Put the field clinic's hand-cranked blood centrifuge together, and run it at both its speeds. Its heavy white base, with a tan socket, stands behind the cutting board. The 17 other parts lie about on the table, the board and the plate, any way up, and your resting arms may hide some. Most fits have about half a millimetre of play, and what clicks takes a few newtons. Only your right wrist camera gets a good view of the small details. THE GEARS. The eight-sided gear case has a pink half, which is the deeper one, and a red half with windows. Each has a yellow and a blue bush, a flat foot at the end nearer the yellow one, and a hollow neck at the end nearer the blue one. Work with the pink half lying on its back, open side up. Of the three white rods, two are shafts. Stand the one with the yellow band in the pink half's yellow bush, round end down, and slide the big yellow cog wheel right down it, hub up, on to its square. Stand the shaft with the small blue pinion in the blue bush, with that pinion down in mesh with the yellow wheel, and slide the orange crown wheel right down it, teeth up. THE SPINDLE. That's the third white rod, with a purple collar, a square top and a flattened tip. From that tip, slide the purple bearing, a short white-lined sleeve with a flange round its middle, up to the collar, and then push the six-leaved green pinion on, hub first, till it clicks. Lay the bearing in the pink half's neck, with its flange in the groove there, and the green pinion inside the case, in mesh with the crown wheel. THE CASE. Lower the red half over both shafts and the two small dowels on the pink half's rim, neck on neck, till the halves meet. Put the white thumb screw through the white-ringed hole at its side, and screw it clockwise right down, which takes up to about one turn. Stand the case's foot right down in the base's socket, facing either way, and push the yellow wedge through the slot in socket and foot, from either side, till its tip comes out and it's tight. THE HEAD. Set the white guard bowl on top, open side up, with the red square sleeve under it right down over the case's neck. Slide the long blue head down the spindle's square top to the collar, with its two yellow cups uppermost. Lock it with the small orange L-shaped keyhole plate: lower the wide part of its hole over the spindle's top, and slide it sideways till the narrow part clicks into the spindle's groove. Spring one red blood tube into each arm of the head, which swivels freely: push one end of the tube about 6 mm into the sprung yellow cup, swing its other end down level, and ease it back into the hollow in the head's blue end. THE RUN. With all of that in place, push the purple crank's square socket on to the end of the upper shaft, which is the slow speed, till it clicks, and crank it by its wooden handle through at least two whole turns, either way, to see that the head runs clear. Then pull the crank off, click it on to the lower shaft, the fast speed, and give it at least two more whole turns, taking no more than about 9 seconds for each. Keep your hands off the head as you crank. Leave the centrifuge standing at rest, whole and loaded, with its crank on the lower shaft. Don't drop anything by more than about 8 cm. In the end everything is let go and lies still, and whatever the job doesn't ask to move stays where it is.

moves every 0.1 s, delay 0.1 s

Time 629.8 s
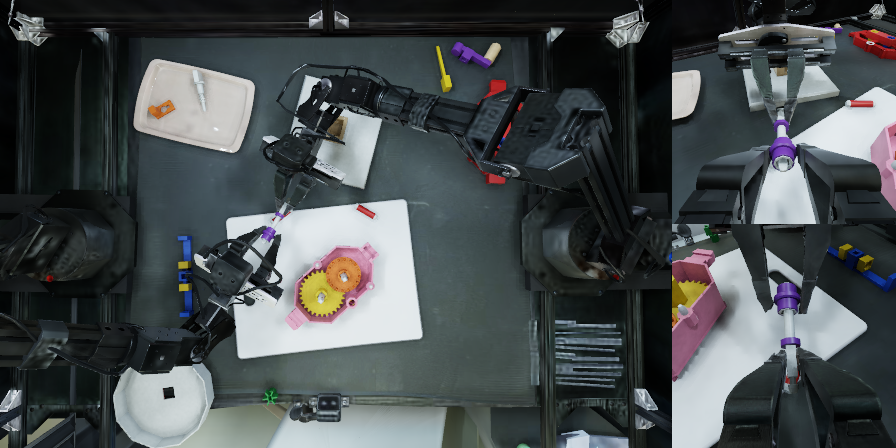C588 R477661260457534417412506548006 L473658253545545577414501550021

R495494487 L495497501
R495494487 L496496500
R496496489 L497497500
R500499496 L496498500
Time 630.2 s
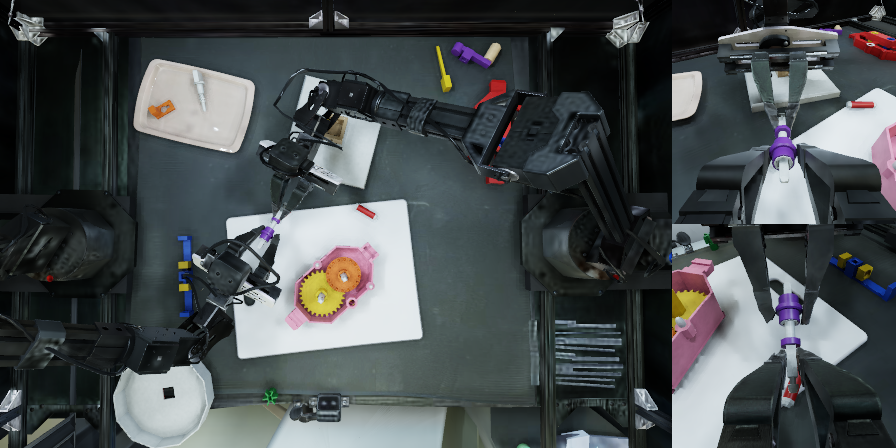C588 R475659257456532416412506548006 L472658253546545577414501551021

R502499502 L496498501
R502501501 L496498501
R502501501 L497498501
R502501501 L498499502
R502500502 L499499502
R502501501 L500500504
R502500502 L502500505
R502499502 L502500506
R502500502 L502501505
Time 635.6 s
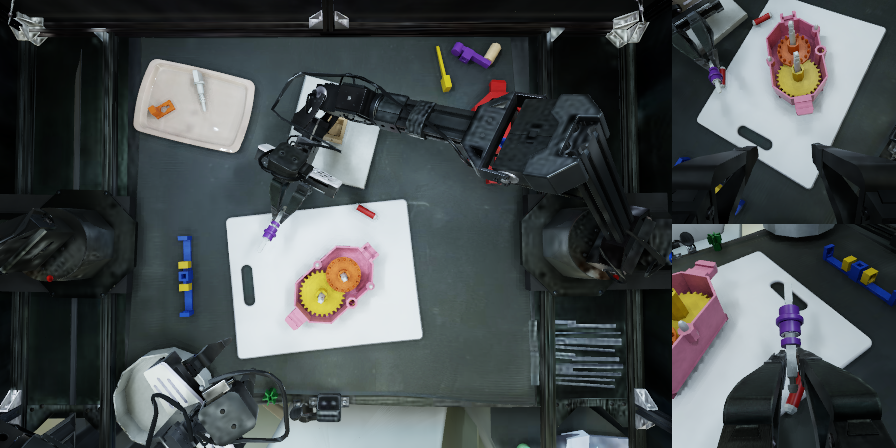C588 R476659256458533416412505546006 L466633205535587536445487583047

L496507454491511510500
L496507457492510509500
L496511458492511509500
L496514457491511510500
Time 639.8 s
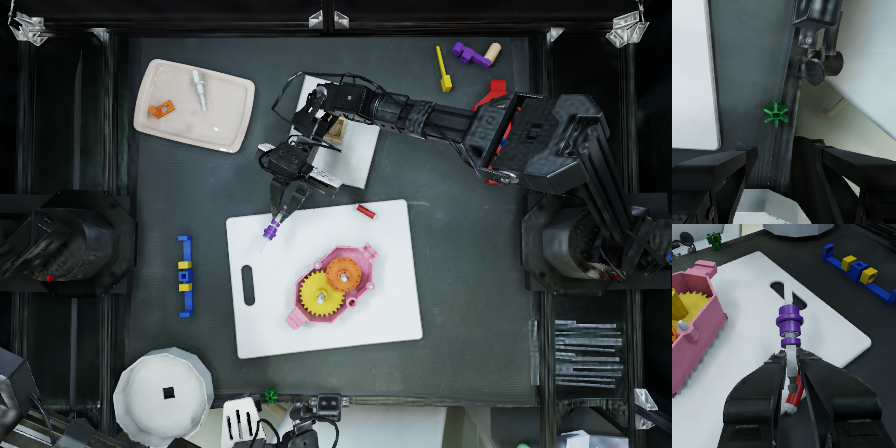C588 R476659256458533416412505546006 L465661171500600500484500599047

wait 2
L503502501
L505504502
L511510504
L515516506
L512516506
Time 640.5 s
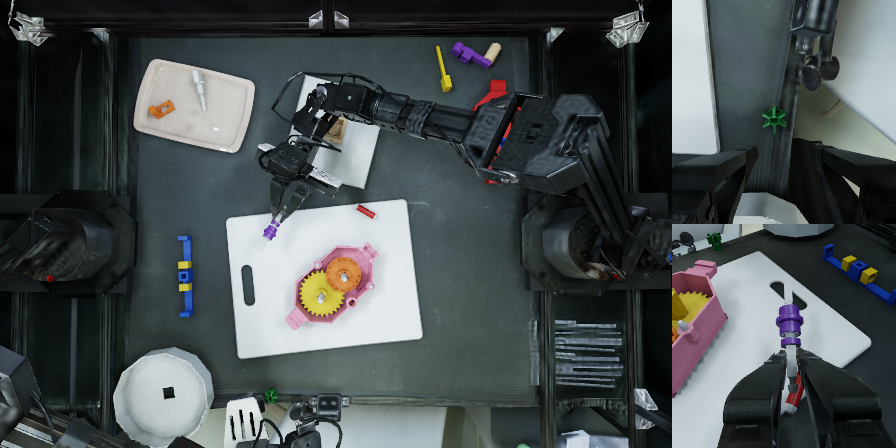C588 R476659256458533416412505546006 L468661171502600499485501599047

L509517505
L506519504
L504517502
L502516503
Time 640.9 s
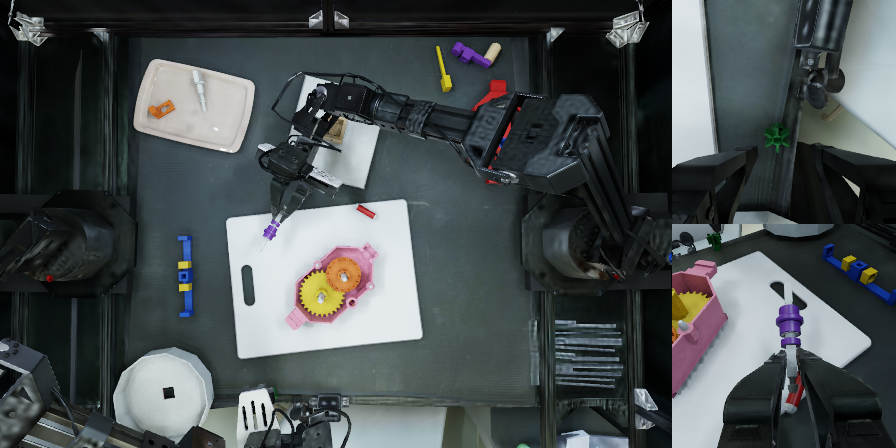C588 R476659256458533416412505546006 L471665172502600499484502599047

L501516502
L500517502
L499515503
L498515504
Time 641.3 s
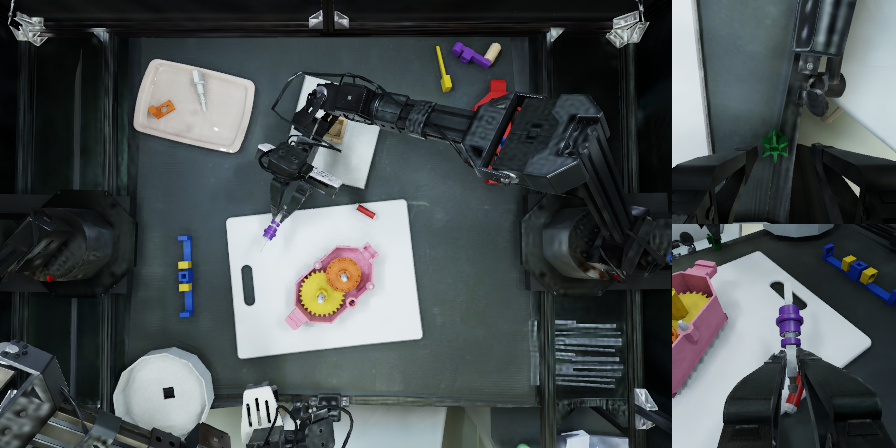C588 R476659256458533416412505546006 L472667172502600498484502599047

L498516504
L497518504502499502500
L497516505502499502500
L496514506502499503500
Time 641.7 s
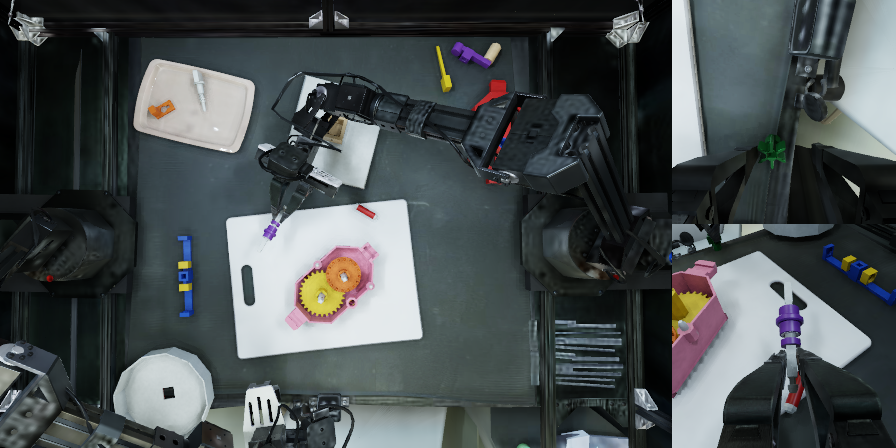C588 R476659256458533416412505546006 L472669171503600498484503599047

L495512506502499503460
L496512506502499503460
L496512506502500503466
L496512506502500503477
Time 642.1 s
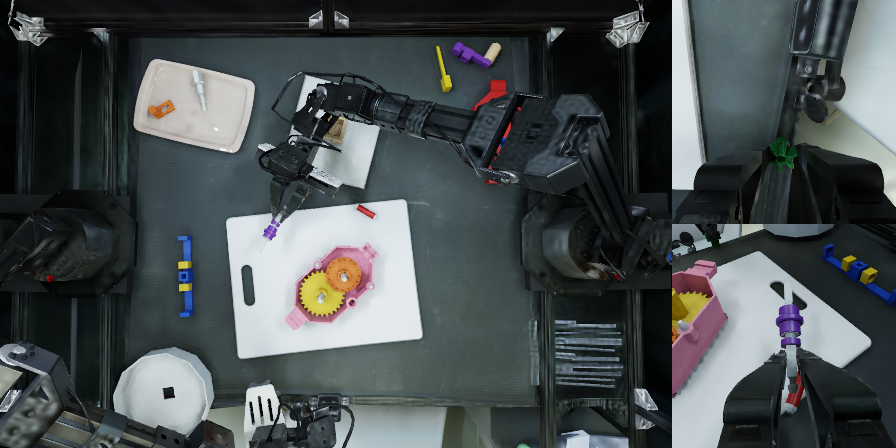C588 R476659256458533416412505546006 L472669171503600497484503599023

L495512506503500503477
L495512506503499502477
L495512506503499502490
L495512506503500502490
L496511506503500502490
L496511506503500502490
L495512506503500502490
L495512506503500502490
L496511505502500502490
L496511505502500502490
L496511506503499502490
L496511506503499502490
L496511505502500502490
L495512506503500503490
L495511506503499503490
L495512506503499503490
L496512505502499502490
L496512505502500502490
L495506507502500502490
L493500509503499503490
L491489514503499502490
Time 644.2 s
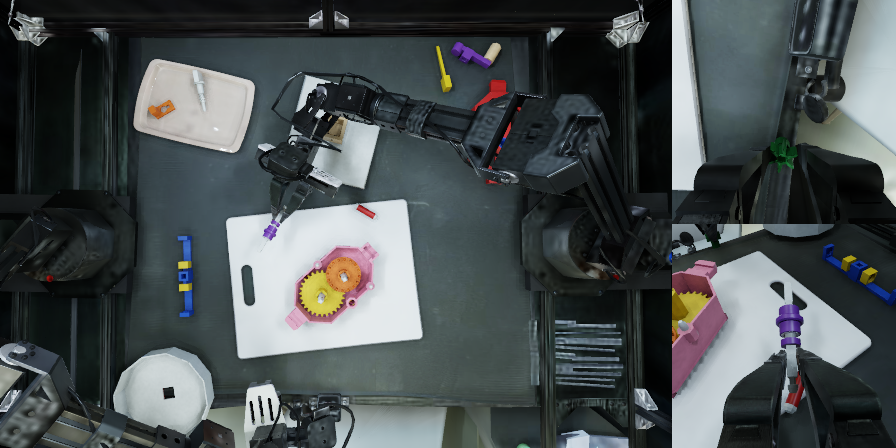C588 R476659256458533416412505546006 L472669172503600497484503599023

L491477518503498500490
L493475522504496496490
L494479525506493494490
L494489530509490490490
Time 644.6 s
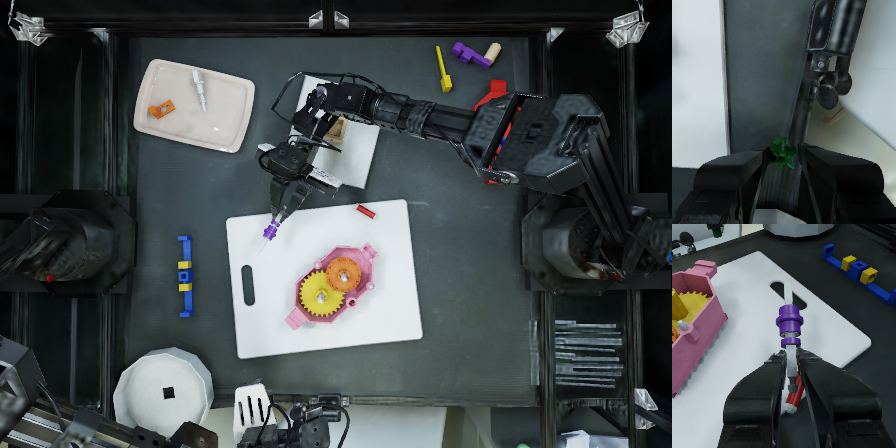C588 R476659256458533416412505546006 L470662176505600500482500598023

L494495532511489488490
L493499531512489486490
L492500529513489486490
L493500530513489485490
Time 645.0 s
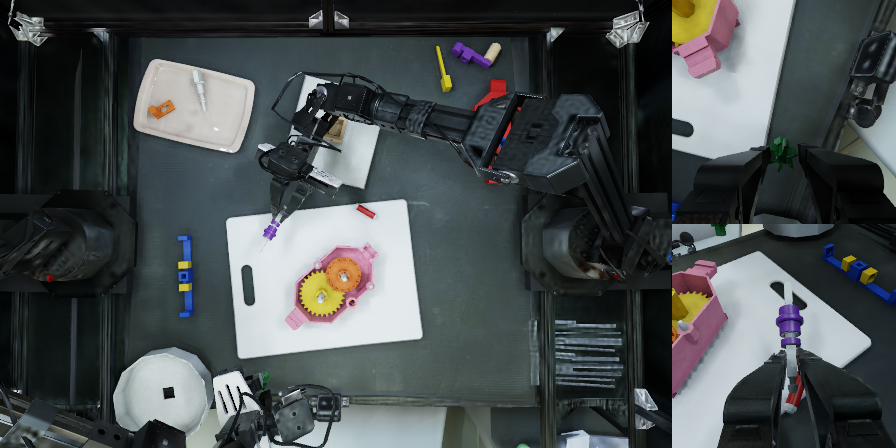C588 R476659256458533416412505546006 L470658188521596516464493593023

L494500532513489485490
L494500532513490485490
L495500532513490486490
L494500533514489486490
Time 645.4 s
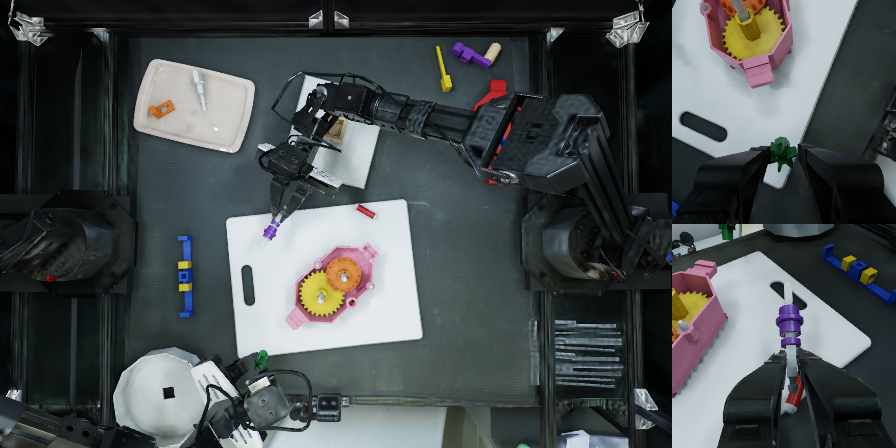C588 R476659256458533416412505546006 L469656197534589531450490586023

L493500534514489486490
L493499534515489486490
L494499534515489486490
L494500534515489486490
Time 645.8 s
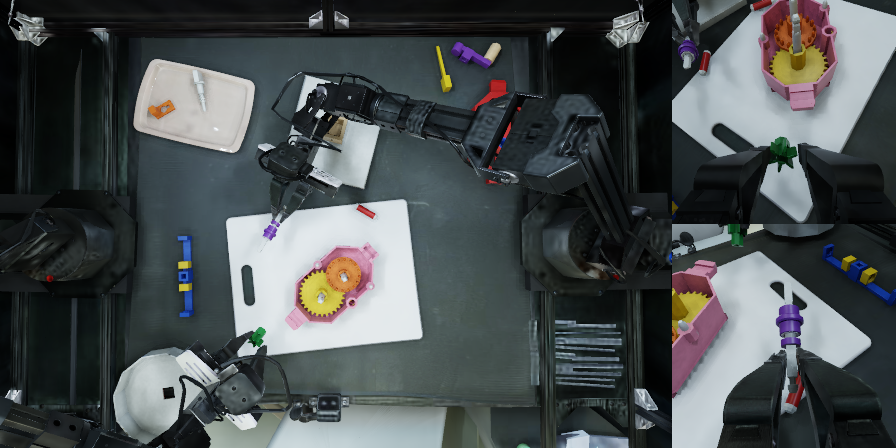C588 R476659256458533416412505546006 L468654208544574550434489574023

L494500534515488486490
L493501534515488486490
L493502534515488486490
L493502534516489486490
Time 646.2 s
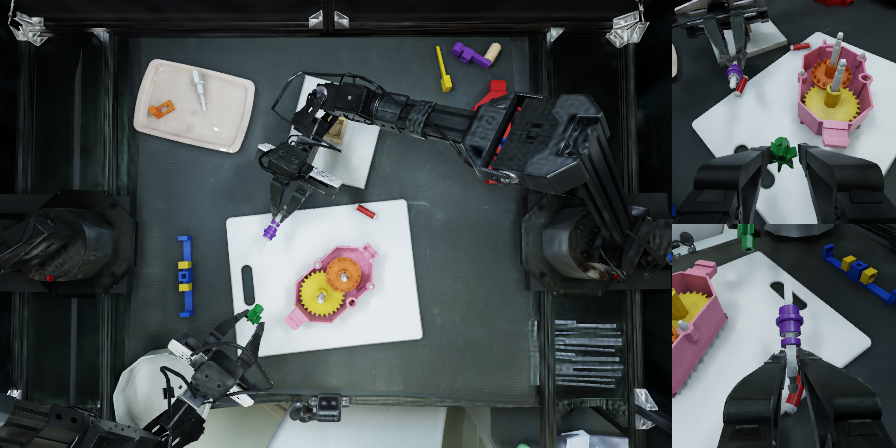C588 R476659256458533416412505546006 L467651217547560564422494562023

L493502534516489487490
L494502532515490489490
L495502529514491491490
L496503524511493494490
